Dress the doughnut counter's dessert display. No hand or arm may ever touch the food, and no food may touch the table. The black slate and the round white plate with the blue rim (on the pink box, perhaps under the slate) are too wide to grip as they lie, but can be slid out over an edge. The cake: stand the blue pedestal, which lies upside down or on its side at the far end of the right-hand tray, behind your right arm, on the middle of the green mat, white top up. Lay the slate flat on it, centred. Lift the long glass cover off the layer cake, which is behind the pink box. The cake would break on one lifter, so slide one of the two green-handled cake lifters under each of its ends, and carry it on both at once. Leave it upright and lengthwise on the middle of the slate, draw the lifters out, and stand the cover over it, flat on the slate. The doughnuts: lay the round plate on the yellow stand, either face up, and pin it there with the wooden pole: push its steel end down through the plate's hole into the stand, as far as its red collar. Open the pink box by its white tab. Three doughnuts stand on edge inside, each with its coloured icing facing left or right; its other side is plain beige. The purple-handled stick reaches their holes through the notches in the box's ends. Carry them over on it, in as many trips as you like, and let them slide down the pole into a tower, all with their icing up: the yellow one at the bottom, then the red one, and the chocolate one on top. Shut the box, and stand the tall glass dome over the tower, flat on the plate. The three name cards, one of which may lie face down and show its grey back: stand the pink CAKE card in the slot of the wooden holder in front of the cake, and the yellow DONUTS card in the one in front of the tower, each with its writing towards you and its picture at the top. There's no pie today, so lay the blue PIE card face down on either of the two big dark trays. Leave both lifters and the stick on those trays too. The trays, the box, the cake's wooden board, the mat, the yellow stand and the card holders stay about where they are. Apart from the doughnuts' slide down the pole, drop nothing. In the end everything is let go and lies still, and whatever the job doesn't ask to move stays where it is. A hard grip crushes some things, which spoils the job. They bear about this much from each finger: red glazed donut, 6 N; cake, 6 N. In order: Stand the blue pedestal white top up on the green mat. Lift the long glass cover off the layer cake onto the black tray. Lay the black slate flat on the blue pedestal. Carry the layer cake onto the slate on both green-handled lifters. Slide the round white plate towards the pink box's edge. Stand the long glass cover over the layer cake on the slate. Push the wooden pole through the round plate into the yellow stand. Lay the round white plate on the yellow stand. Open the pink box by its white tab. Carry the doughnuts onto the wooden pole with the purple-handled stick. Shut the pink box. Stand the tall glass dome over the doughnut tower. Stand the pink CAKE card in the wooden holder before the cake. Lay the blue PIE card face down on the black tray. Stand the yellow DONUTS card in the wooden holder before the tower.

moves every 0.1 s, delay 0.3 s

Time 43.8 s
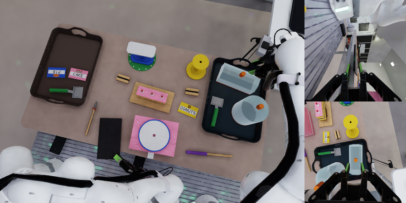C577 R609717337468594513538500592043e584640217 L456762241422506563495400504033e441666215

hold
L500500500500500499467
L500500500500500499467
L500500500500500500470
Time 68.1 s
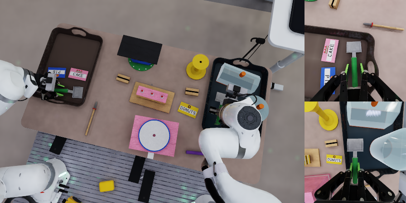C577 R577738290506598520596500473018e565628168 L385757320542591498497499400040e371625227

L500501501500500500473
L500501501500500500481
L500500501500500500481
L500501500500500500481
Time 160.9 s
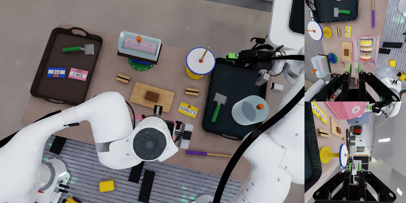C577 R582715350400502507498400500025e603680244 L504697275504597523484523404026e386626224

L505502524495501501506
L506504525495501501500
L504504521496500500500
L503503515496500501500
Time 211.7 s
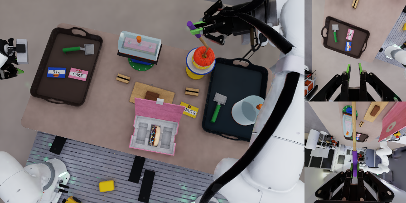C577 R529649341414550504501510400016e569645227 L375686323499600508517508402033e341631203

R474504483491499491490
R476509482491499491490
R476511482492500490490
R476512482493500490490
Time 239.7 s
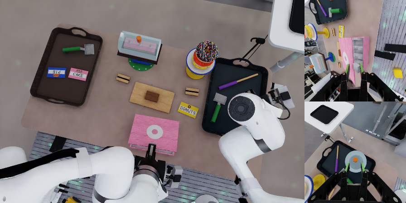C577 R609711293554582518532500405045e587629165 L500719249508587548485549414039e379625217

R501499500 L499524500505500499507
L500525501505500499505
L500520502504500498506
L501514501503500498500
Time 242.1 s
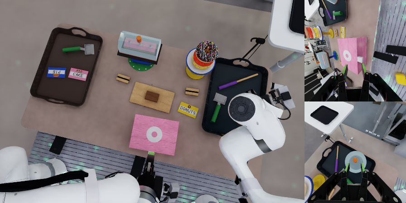C577 R610711293555582518532500405045e587629165 L498721240511579560487561422053e380625215

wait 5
R502503501 L498500502500498500500
R504505501 L495500505500496499500
R507511503 L490500511500491497500
R509515505 L486500515499488496500
R511518505 L483500520499485495500
R511517505 L481500522499484494500
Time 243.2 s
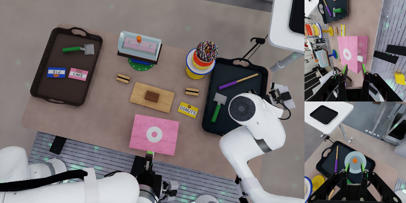C577 R611712293555582518532500405045e587629166 L497721241509579561492561421053e380625215

R509513504 L480500522499483494505
R507510503 L479500521499483494505
R504506502 L480499522499483495500
R503504501 L480501522499483495500
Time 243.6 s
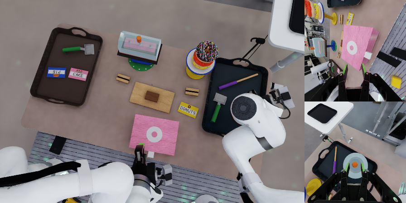C577 R615718294555582518532500405045e586629169 L489721250501580561515560421053e376625215

R501502501 L480501522499483494500
R501502501 L480500521499483494500
R501502501500500500460 L480499521499483494500
R501501501500500500460 L481499522499483494500
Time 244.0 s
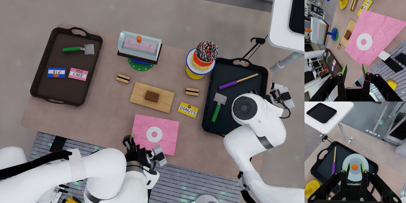C577 R616720295555582518532500405045e586629170 L481721258493581559537557426058e374625215

R501501501500500500460 L480501522499483494500
R500501501500500500468 L480501522499483494500
R500501500500500500477 L480500522499483495500
R500501500500500500478 L480500522499483495500
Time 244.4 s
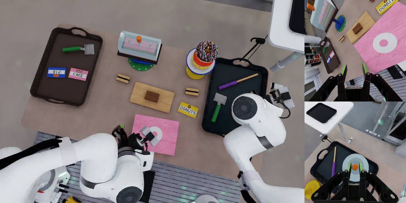C577 R616721295555582518532500405027e586629170 L471721268485583554562550440058e370624215

R500501500500500500478 L481500522499483494500
L481500522499483494500
R500498500 L480500522499483494505
R500496500 L480501521499483494505
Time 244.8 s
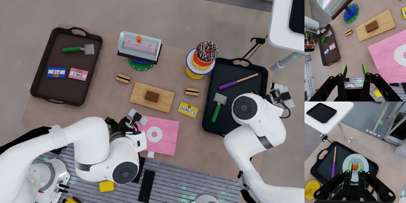C577 R616721295555582518532500405022e586629170 L463721278478585547580543458058e368624216

R500484500 L481500521499483494500
R500472500 L481500522499483494500
R500462499 L481500523499483494500
R499463498 L481500522499484494500
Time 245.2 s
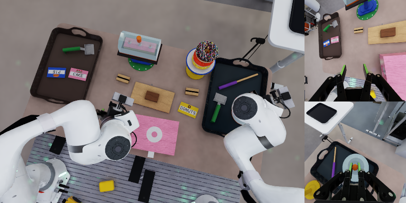C577 R616721295555582518532500405022e586629170 L455722286475588541590536478063e366625216

R498472498 L481500521499484494500
R498479498 L481500522499483494500
R499489498 L482500523499483495500
R499494499 L482500523499483495500
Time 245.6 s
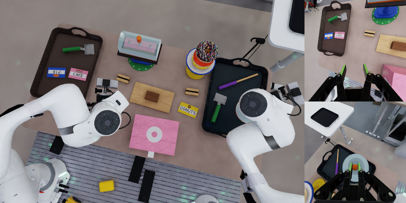C577 R617707295555582518532500405022e587629167 L445722296474591531596526504063e365625216

R499497499 L483501522499483495505
R499497499 L482502523499483494505
R499497499 L482505523499483494500
R499497499 L482508522499484495500
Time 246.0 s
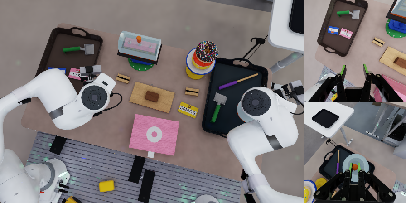C577 R617704295555582518532500405022e587629166 L437722305474594523594518529063e365625217

R499497499 L484513521499484495500
R500498499 L485515522499484495500
L483517522499485495500
L484518522499485495500
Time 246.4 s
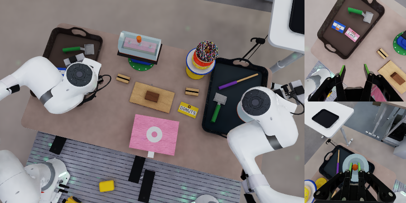C577 R616704295555582518532500405022e587629166 L428724314478596515585511552068e366625220

L484518521499484495500
L484518521499484495500
L484518522499485495500
L484518521499485495500
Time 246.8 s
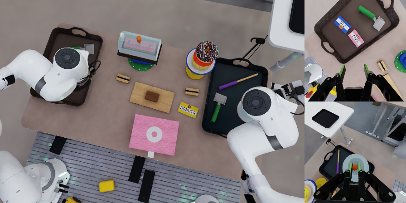C577 R616703295555582518532500405022e587629165 L422730322482598509573507568068e368625224

L483518522499485495500
L484518522499485495500
L485517520500486495505
L488514517500488496505
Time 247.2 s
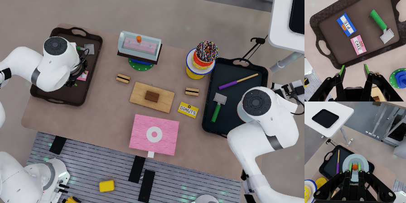C577 R616703295555582518532500405022e587629165 L413739331489599504552503585068e372625230

L491511513499491497500
L495506508499495499500
L496505507500496499500
L496505507500495498500
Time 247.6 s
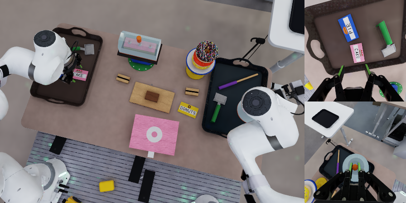C577 R616703295555582518532500405022e587629165 L407745338496600501535500594073e375626236

L494507508500495498500
L495507507500497499500
L498505506500497499500
L498502504
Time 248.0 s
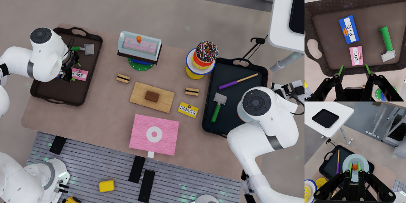C577 R616703295555582518532500405022e587629165 L404747341498600500528500596073e376627239

L496503505500498500500
L497504505500497500500
L497505506500497499500
L498503504
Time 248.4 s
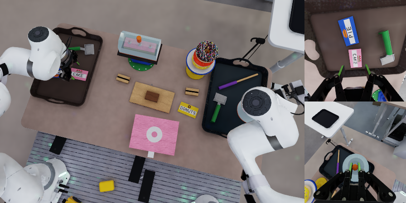C577 R616703295555582518532500405022e587629165 L403749343500600500524500597073e377628240

hold
hold
hold
R498494502500499500490 L500503501
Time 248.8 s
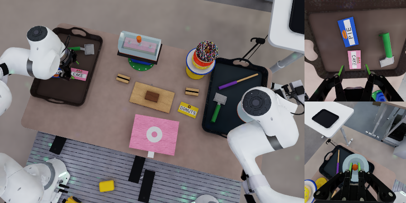C577 R616703295555582518532500405022e587629165 L402750344501600500521500598073e377628242

R496488504 L500507501
R492476508500497500490 L501513500
R489470510499496500490 L501516500
R492476508 L501512500
R493478507499498501490 L501510500
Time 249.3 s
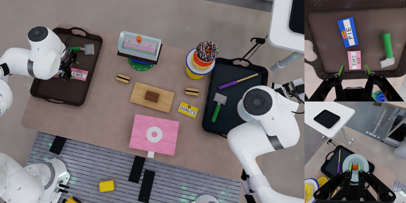C577 R615700296555582519534500406022e587629165 L402751344500600500521500598073e378628242

R491475511500496500490 L501511500500500501500
R488467513500496500490 L502514500
R492479507 L502510501
R493481508499498500490 L501505500
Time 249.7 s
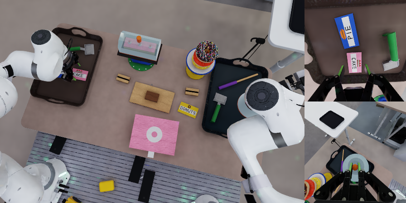C577 R612691299553582521537500407022e587629166 L402756344500600500521500598073e380629244

R492475511500496500490 L500504500
R488465513500496500490 L500506500
R493478508 L500506500
R493481510499498500490 L501504500
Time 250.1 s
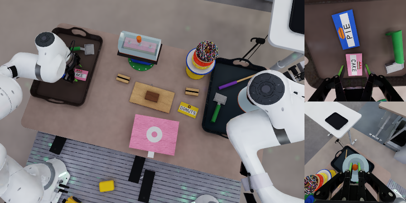C577 R609680302552582524542500409022e587629168 L403760344499600500521500598073e381630246

R491476512500496500490 L501502500
R488466513500496500490 L501502500
R492479507 L501502500
R490484512500497500490 L501502500
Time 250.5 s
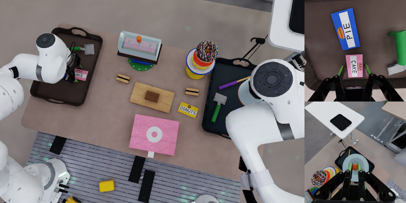C577 R604668307551582527547500412022e585628171 L403761344499600500521500598073e382630247

R487480516500494500490
R487478515500495500490
R485486517499495500490 L500501500500499500460
R481492523500493500490 L500500500500499500460
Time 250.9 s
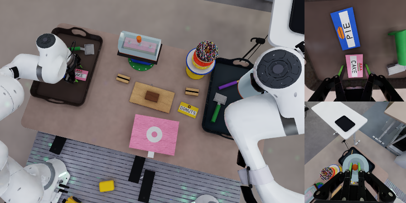C577 R600658311549582530552500415022e582628175 L403762344499600500521500598073e382631247

R476495527501491500490 L500500500500500500460
R477498526500491500490 L500500500500500500460
R477501526500492500490 L500500500500500500460
R478500527500492500490 L500500500500500500460
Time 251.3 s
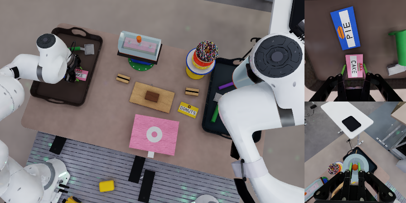C577 R592652318546582535561500420022e579628181 L403762344499600500521500598057e382631247

R477500527500491500490 L500500500500500500460
R477500527500491501490 L500500500
R477499527501491500490 L500499500
R476500527501491500490 L500497500
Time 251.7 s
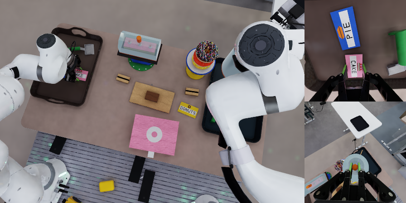C577 R582652328541582540571499429022e574628187 L403762344500600500521500598054e382631247

R477500526500491500490 L500490500
R478499526500491500490 L499483500
R477499527500492500490 L499473499
R477501526500492500490 L498469499
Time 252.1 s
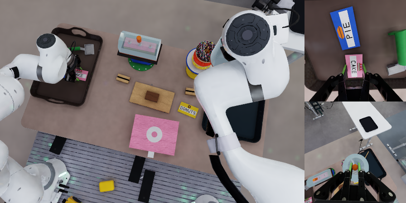C577 R571652338535582546580500440022e569629194 L403761344500600500521500598054e382630247

R488500517500495500490 L499479499
R493503512501497501490 L499484499
R493506510501496500490 L499486499
R490508512501496500490 L500480500
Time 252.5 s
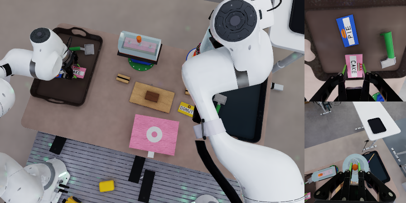C577 R562652347530582549586499449022e564631201 L403752344500600500521500598054e379629243

R494506509 L498486499
R497505506 L499494499
R498506505500499500490 L500496499
R497509505 L500494500
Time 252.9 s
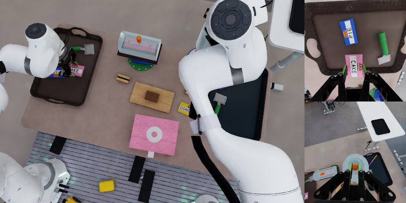C577 R559654351527582551589500454022e563632203 L403745344500600500521500598054e376627240

R497508505 L499493499
R499505504501499500490 L498495499
R500505503 L498498499
R500507502 L499499500
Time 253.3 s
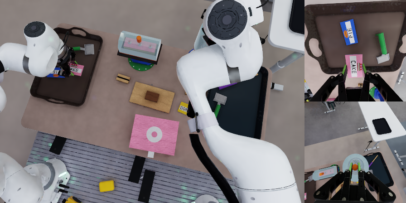C577 R558657352526582551589500455022e562633204 L403743344500600500521500598054e376627239

R500506501
R500503502
hold
hold
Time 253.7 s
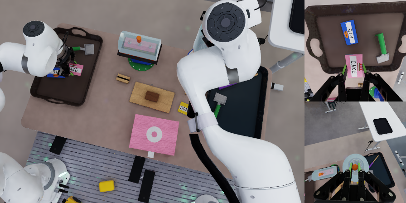C577 R557659353525582551590500456022e562633204 L403742344500600500521500598054e375627239

hold
R501502501
R501505501
R500510501
R500514501
R500520500
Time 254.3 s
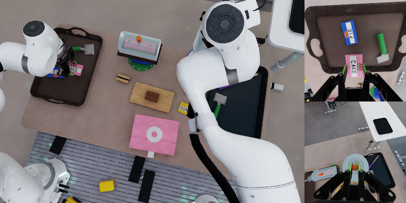C577 R557660353526582551590500456022e562633204 L403742344500600500521500598054e375627239

R500522500
R500524500
R500524500
R500525500
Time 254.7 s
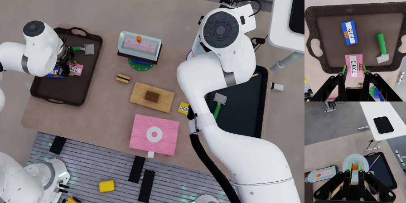C577 R558667353526582551590500456022e563632203 L403742344500600500521500598054e375627239

R500525500
R500524500
R501521500
R501513500
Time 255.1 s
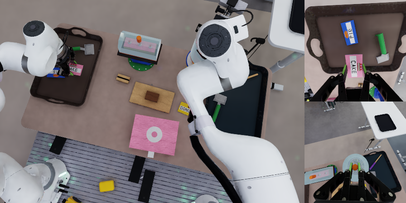C577 R557676353526582551590500456022e563632202 L403742344500600500521500598054e375627239

R501511500
R501510500
R501511500
R501508501
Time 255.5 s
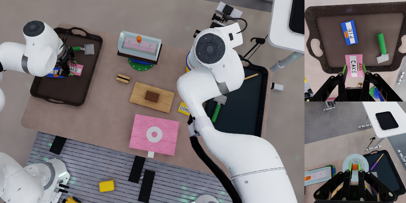C577 R557685353526582551590500456022e564632202 L403742344500600500521500598054e375627239

R501506501
R501507501
R501508501
R501505502
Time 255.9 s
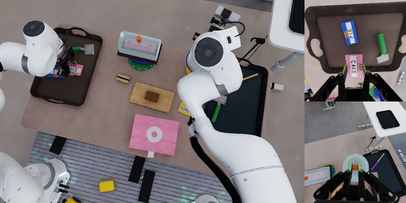C577 R557689353525582551590500456022e564632202 L403742344500600500521500598054e375627239

R501502502
R501503502
R501503501
R501502501
